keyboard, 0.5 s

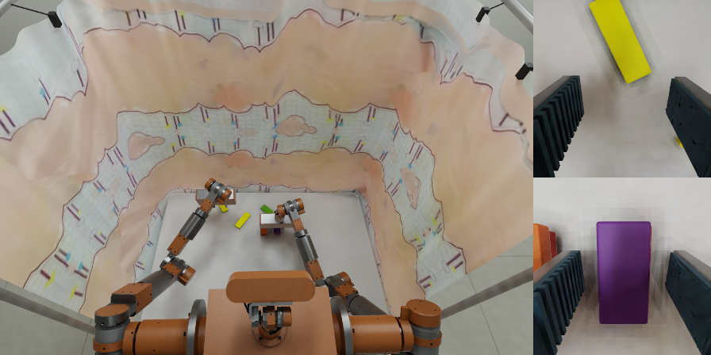R 63 1305 638, -1 97 26, 100 0 2, 47. L -195 1250 718, 0 97 26, 100 0 2, 48. Camera 1336, 1 82 57, 100 -1 0

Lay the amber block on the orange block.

R> d44 r29 w56 q12 L> x1
